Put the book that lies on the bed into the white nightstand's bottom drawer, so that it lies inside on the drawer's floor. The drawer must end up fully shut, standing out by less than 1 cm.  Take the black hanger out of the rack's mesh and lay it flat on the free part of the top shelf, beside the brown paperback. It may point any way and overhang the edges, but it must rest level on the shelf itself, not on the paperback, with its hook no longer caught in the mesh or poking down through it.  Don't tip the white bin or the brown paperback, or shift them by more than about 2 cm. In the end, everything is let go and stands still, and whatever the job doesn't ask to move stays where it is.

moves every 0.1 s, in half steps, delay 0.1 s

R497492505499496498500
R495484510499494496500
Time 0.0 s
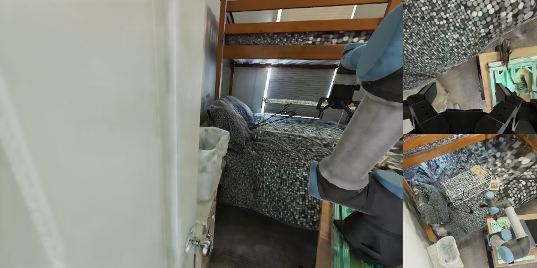C520 R645546425502600502566500425085

R487462523494484489500
R478442535491476484500
R466424556486464477500
R453412574482456472500
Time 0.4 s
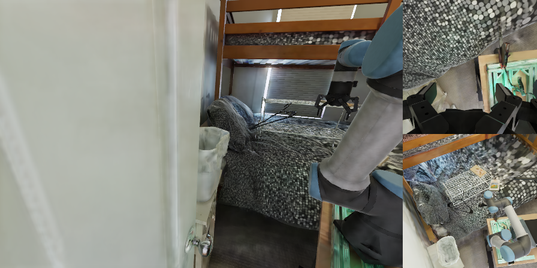C520 R644542427505600501570497429085

R442422593482450470500
R434434606481450468500
R429456616482450470500
R425472624482452470500
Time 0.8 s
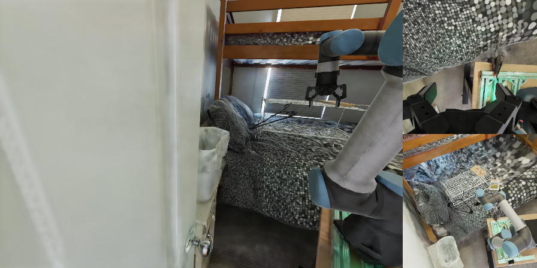C520 R638532437517598496582483445085

R419488632482452470500
R414498640482452470500
R409506646482450470500
R406510649482450470500
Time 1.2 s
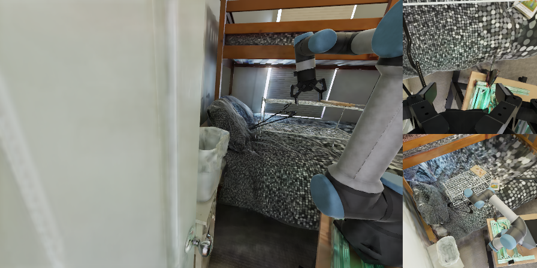C520 R629530453530595494588469463085

R405512651481450468500
R405512651481450468500
R412512641482452470500
R419512630485456473500
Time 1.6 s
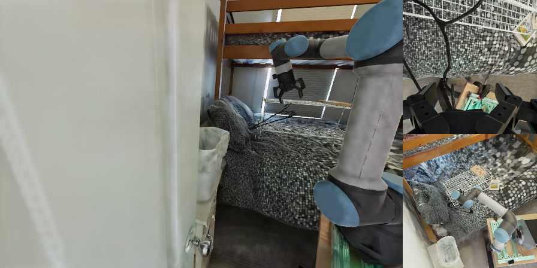C520 R618530471543590495589456485085

R435510604487466479500
R450510578491474484500
R468508550492484490500
R480506530496490493500
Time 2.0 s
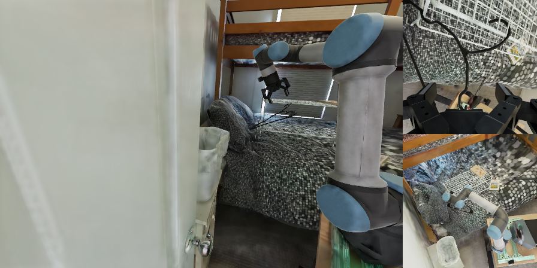C520 R610531485552585497585448500085

R490504514497494497500
R494504506
R497504503
hold
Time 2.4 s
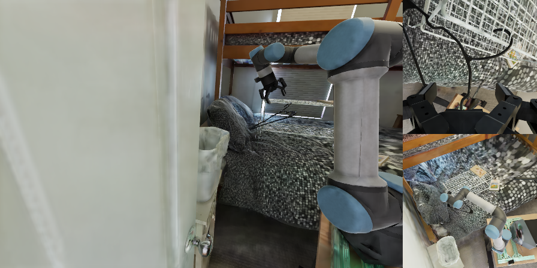C520 R609532487554584498584446504085

hold
hold
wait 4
R508506493500500500492
R514514491500500500492
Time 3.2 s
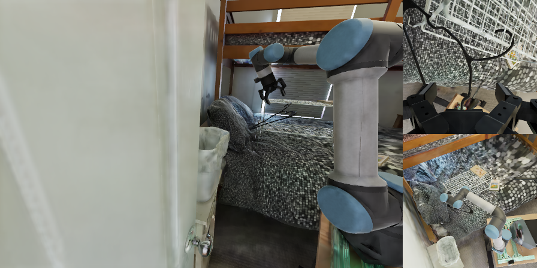C520 R608532488554584498584446505085

R530532482500500500474
R542546475502500499474
R551556470502500499463
R555562469502500499465
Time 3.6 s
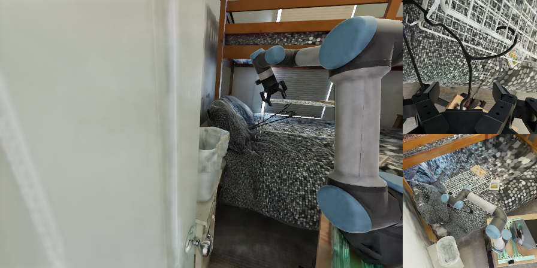C520 R611536486554584498584446505072

R555564476502500499464
R553566481502500499472
R542554488500500500478
R533540491500500500485
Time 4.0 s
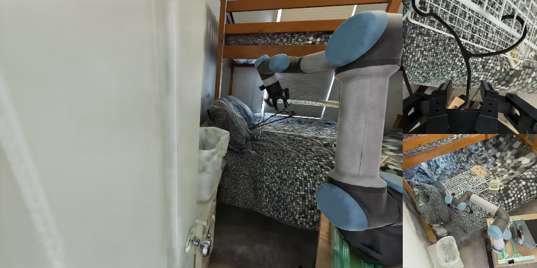C520 R618544483554584498584446505036

R523526494500500500464
R516516497500500500469
R509510497500500500471
R508504497502500499472
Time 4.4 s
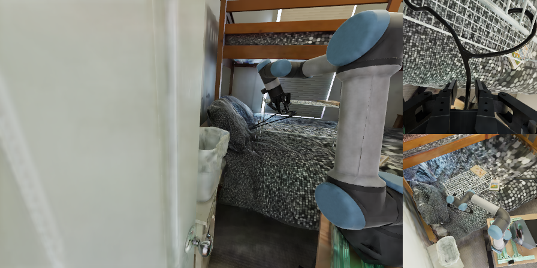C520 R620547483554584498584446505023

R506502498502500499482
R503500497502500499494
R503500497500500500494
R503500497500502500494
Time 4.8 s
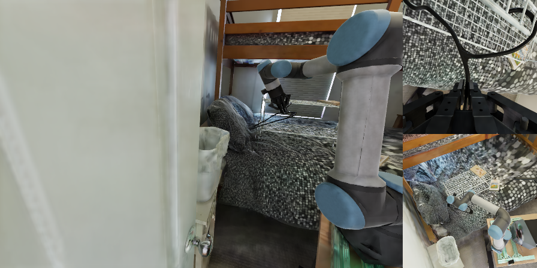C520 R620548483555584499584446505006

hold
hold
hold
hold
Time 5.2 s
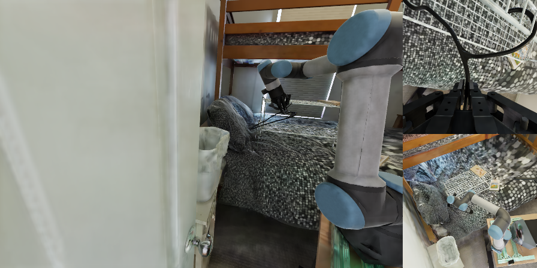C520 R621548482555584499584445504006

R498496501499502503494
R495492504496504506494
R489484506494510513494
R484478509490514520494
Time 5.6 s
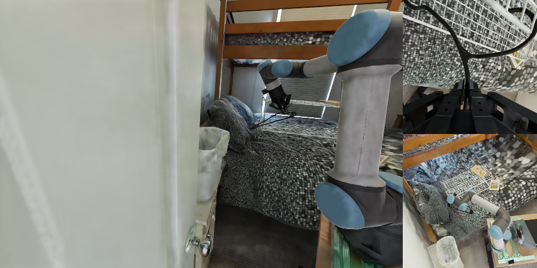C520 R620547482553584497585447504006

R481472513489518525494
R479468513486520528494
R480464511485518530494
R484460508481514532494
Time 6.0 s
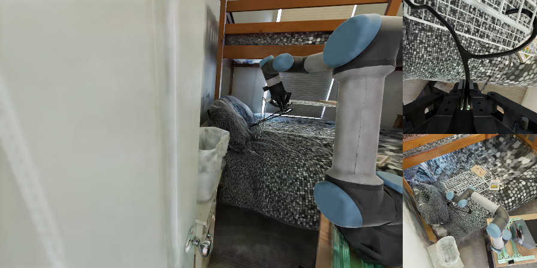C520 R619544483545588490589454500006

R492456503477506533494
R499452498476498535494
R506456494476492529494
R511462490478486522494
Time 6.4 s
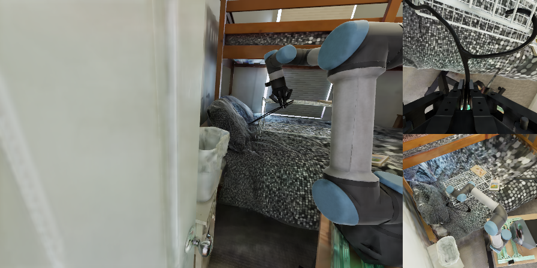C520 R618539483533592480594467500006

R518480486485482505494
R522494484490478489494
R527508480498474473494
R529518480501472466494
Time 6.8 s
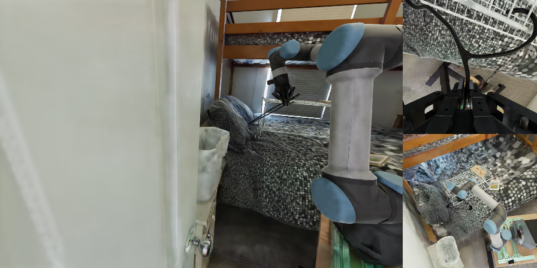C520 R620536481530592475595471508006

R537518479510468465494
R544518481517466467494
R554514484524464477494
R563510486530464484494
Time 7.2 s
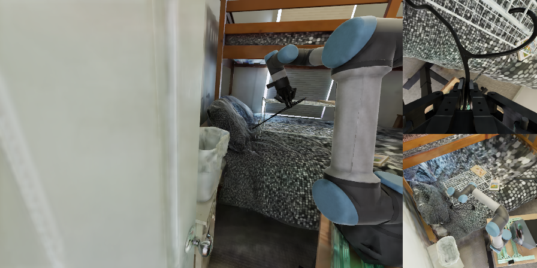C520 R625539478545587482589458519006

R566502489534464495494
R566496489535466503494
R550482492531474523494
R534468493526482542494
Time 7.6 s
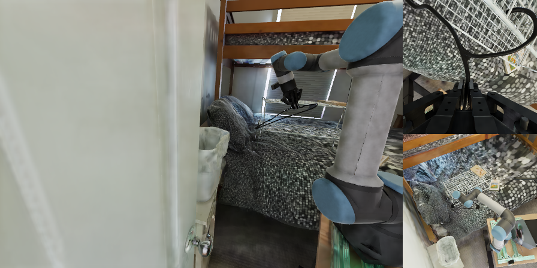C520 R633539477550587500584452525006

R516456497522490560494
R504446499518494574494
R496440499514496582494
R492434501513498584494
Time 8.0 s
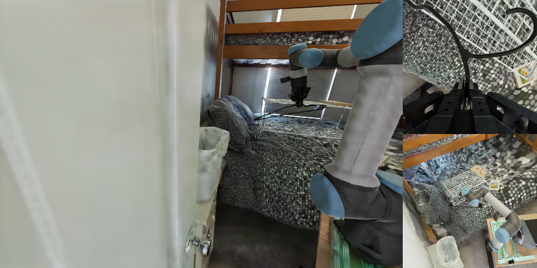C520 R636536476529595510592469526006

R491436503513498578494
R491440503511498570494
R492450503510500556494
R493460504507500542494
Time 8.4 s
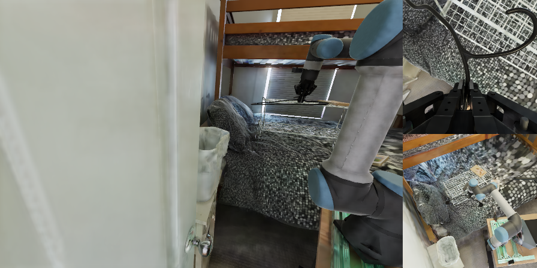C520 R635529475497599514597500525006

R495472504506500525494
R497480503505498515494
R497486503503498508494
R499490503
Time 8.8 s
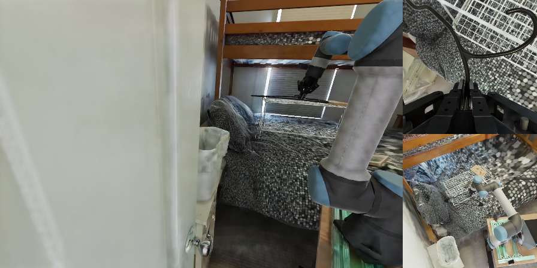C520 R635526475483597517596513525006

R499492504
R499494504
R499494504
R499498504
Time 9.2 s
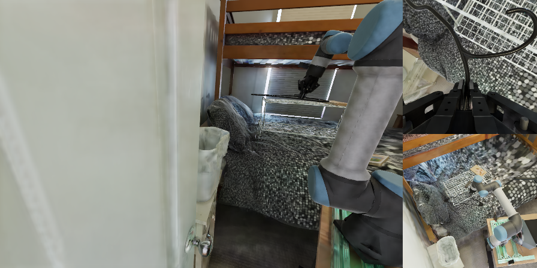C520 R635525475482597517596513526006

hold
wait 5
R508500506
R515500514
R539500536
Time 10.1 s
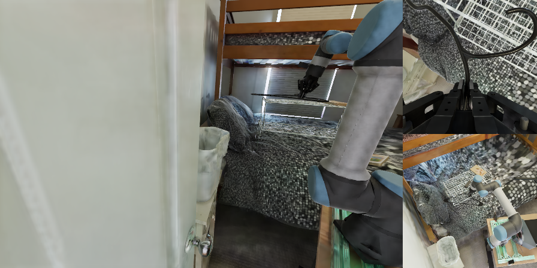C520 R635525476482597517596513526006

R561500558
R591502584
R612502604
R628502620501498502494
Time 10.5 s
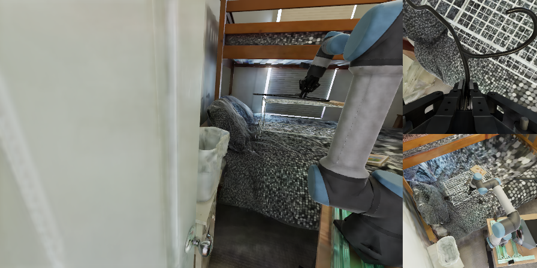C520 R641525482482597517596513526006

R637502628
R643502632
R645502633
R646502635499498503494
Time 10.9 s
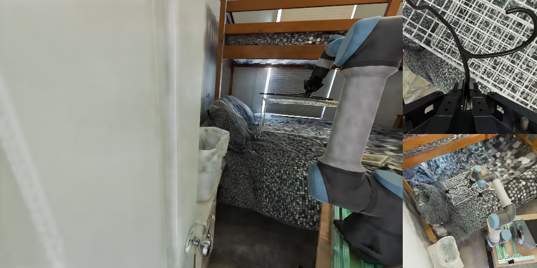C520 R656525498481597517595514527006

R645504633
R627514616
R608526599
R577542567
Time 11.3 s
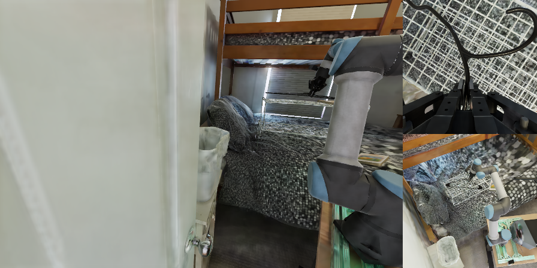C520 R673526513481597517595514527006

R549554541
R528550520
R516542510
R508532504501500502516
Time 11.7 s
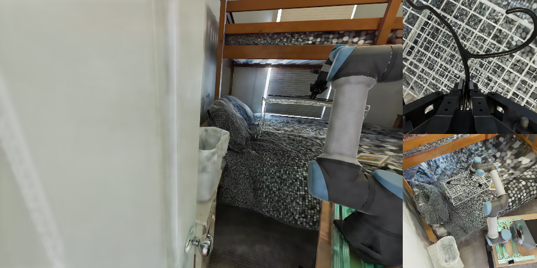C520 R680531520481597517595514528006

R504524501501500502516
R504516499501500502516
R504510499500500500516
R501506497500500500510
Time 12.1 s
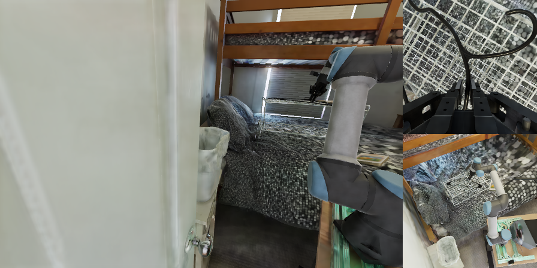C520 R680534521480597517595515528017

R501502497
hold
hold
hold
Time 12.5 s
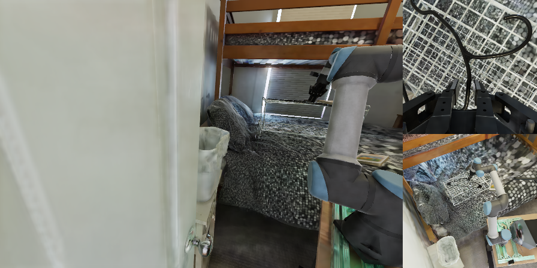C520 R681534520480597517595515528022

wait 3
R501488497
R505478496
R510448491
R514422485
R499414458498508501500
R482418432495514504500
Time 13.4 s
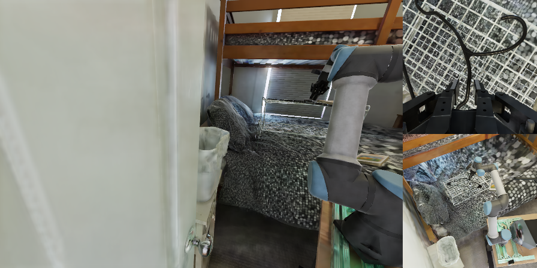C520 R681529519480597517595515528022

R450442392491526505509
R420466360488536508509
R397488336486544509515
R384504319485548511515
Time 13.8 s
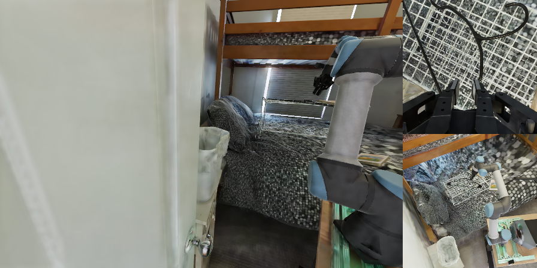C520 R677522508480597515597518518025

R375512314483550512516
R372516309483552512512
R370520309483552512514
R368522312482552510512
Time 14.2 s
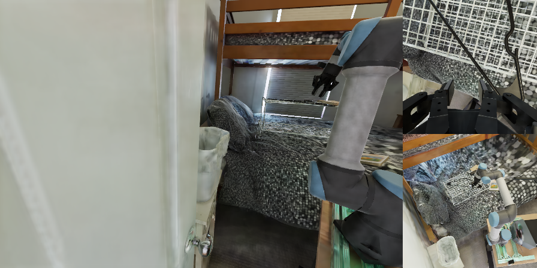C520 R663522485478597513597523497039

R367532321482552510512
R367540327482552510510
R366556342485550511510
R365568353485550511508
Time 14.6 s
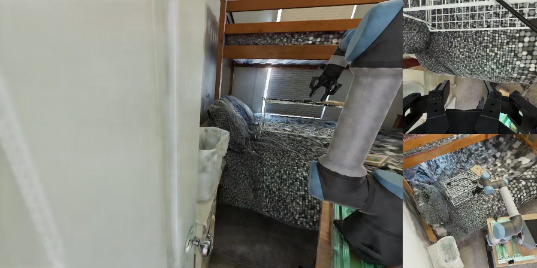C520 R647525463476597511593526474050

R364586368485548511507
R363598379485548511506
R362616394484546509505
R362630407484546509500
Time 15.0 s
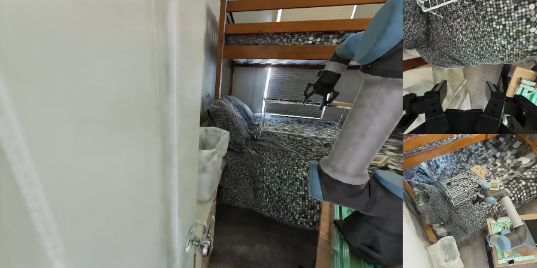C520 R629536445474596509583527451058

R360646420484546509500
R359658431484544509500
R357666438487544511500
R357672442487544511500
